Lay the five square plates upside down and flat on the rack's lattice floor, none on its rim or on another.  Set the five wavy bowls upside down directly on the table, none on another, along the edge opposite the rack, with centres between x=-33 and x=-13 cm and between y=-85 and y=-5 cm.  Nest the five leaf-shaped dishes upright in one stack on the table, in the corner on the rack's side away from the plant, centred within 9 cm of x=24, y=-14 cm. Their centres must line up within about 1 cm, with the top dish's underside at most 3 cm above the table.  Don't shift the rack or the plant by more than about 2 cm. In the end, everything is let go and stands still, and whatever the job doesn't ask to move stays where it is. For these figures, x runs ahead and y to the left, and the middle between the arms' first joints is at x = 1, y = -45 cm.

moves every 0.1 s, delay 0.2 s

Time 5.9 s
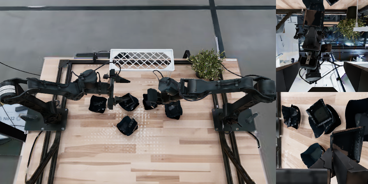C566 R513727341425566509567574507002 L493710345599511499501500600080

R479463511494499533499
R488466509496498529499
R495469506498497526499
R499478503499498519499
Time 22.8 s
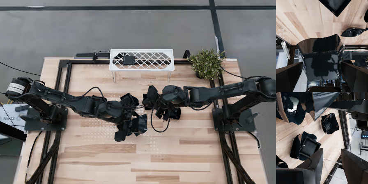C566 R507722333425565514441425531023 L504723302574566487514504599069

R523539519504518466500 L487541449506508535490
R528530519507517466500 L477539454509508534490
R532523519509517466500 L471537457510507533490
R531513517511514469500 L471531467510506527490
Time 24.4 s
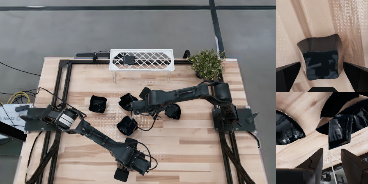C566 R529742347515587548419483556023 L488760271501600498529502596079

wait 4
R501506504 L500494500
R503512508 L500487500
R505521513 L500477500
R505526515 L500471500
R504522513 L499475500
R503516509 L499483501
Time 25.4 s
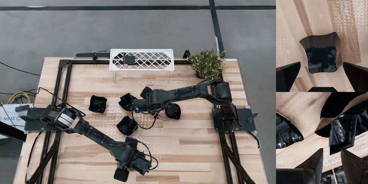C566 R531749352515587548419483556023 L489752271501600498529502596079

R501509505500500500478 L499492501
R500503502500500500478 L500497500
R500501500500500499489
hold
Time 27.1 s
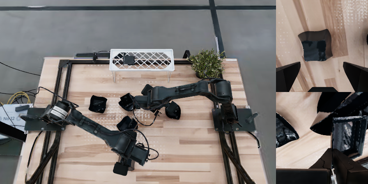C566 R530746354512588547423479560002 L490743280513599489523508597079

R480506496493525529499 L502482558487490472500
R480506495491526530499 L502482559489490469500
R478503496490527530499 L502481559493490466500
R478502496488527530499 L502480558496490466500
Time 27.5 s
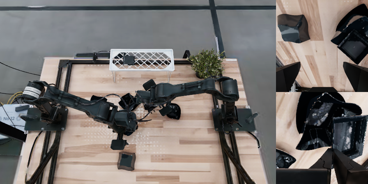C566 R523747353492592539458461582002 L492734303550583477514519597079

R478498496487526530499 L503475556500491465500
R478496496485525529499 L503472555502491466500
R478492497483525529499 L501468551506491468500
R478489496481524529499 L500464548507491470500
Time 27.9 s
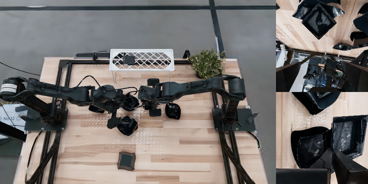C566 R514747352466589531507469595002 L493724326586549484510515598079

R480485496480523529499 L499468539508493475500
R481483496478522529499 L497471533508494479500
R484479496476520528499 L497481521506496487500
R485477496475518528499 L497488514504497492500
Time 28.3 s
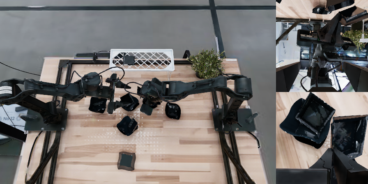C566 R506741351441577524544506589002 L493711342599516497502502600079

R488473496474516528499 L498495506502499496500
R490471495472515528499 L499499502
R494468495471512527499
R497466494470510527499
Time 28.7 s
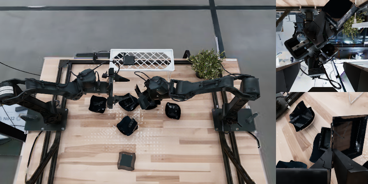C566 R500731349419556518552554566002 L493708346600508500500499600079

R502463493468507526499
R505460492467504526499
R509463491470501523499
R512466490473499521499
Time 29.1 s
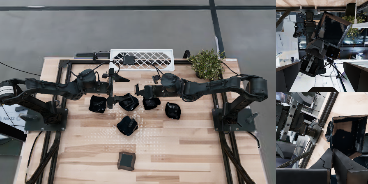C566 R500716347405529509530591528002 L493708346600509500500499600079

R511476493480498515499
R508483495487498510499
R504492498494499504499
R502498499
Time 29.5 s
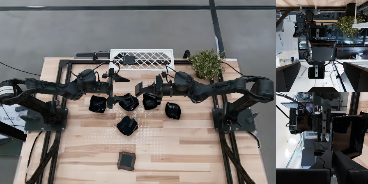C566 R503705343400507503507600500002 L493708346600508500500499600079

hold
hold
hold
hold
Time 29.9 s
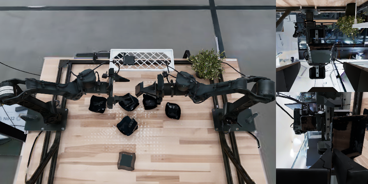C566 R504705343400507503506600498002 L493708346600508500500499600079

hold
L507501499500500499500
L514502500499499498500
L523503500499498497500
L529504501499497497500
L525502500
L518501500
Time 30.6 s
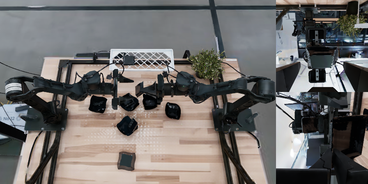C566 R504705343400506503506600498002 L501709346600505502498499600079

L508501500500500500469
L503500501500500500469
L500500501500500500479
L500500501500500500488
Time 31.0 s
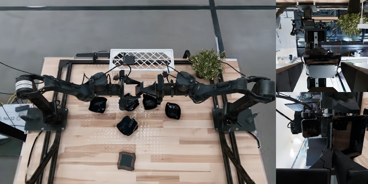C566 R504705343400506502506600498002 L505710345600505502498499600061

L500500500500500500488
L500500500499500500488
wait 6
R500499499500500500525
R500499501500500500525
R500499500500500501519
hold
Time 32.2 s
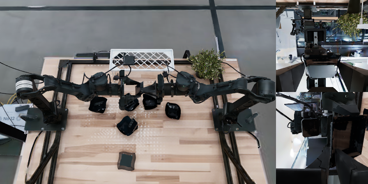C566 R504705343400507502507600498023 L505710346600505502498500600061

hold
hold
hold
hold
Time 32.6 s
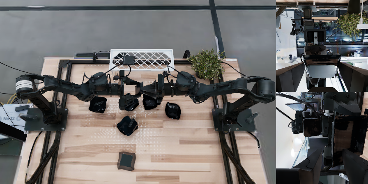C566 R504704343400506502506600499026 L505710346600505502498500600061

hold
R507500500 L493500501
R514499500 L487500500
R520502501503500497500 L485502508502498505490
R522505500506500496500 L487504515503497509490
R511514501515500491500 L491508529504495516490
R499521501521499486500 L495510538505494520490
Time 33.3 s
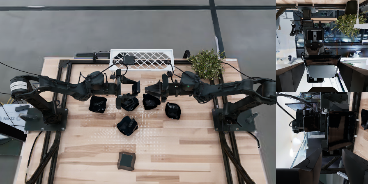C566 R511705344400509503509600502026 L500711349599511504496498600061

R494528502528497481500 L490508541505494523490
R493532501531494479500 L485507540504495524490
R496532500532491478500 L480505538502496525490
R499531499532489477500 L478504537501497525490
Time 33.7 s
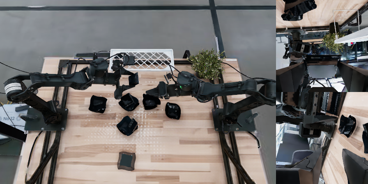C566 R510716344405532505531588537026 L496715364591540513490490599061

R503528498531486477500 L476504538499499525490
R505526499530484477500 L476503540498500526490
R509525498528482477500 L475505541495501526490
R511523497527480478500 L474507541493501525490
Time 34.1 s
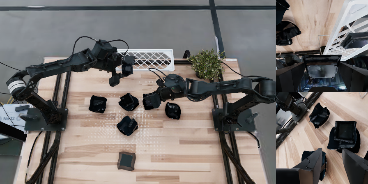C566 R511728343419558507543551575026 L487717380571569514492488599061

R513520497525478478500 L474507535492502521490
R516518497524476477500 L476505527492503517490
R518514497522475477500 L484510516494502510490
R519511498520474478500 L491517509497501505490
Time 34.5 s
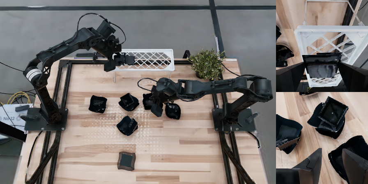C566 R516737342439579509526509596026 L477719394548588504498497600060

R518509498517475480500 L498519503
R517507499515477482500 L500516501
R512504499510484487500 L500509501500500500514
R508502499506489491500 L500503500500500500510
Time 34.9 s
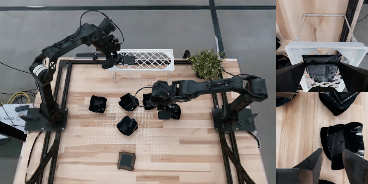C566 R524741341460591512490482598026 L474726396544590500499500600060

R503500500503495496500 L500500500500500500507
hold
hold
hold
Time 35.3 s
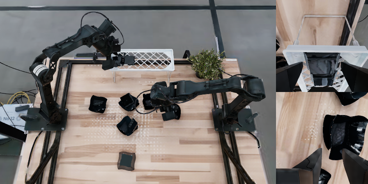C566 R526741340466593514478478595026 L474727396544590500499500600070

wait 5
R497507501 L499493501
R494514503 L498487501
R492524504 L495478500
R490529505499501500500 L493473499
R492526504 L494476499
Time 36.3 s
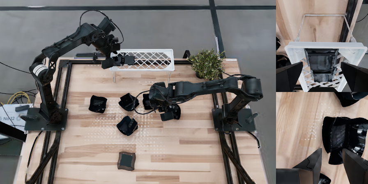C566 R524746342466593514479478595026 L474722396544590500499500600070

R495519503 L496484499
R498509502500500500474 L498493499
R499503500499500500474 L499498500
R500501500500500500486
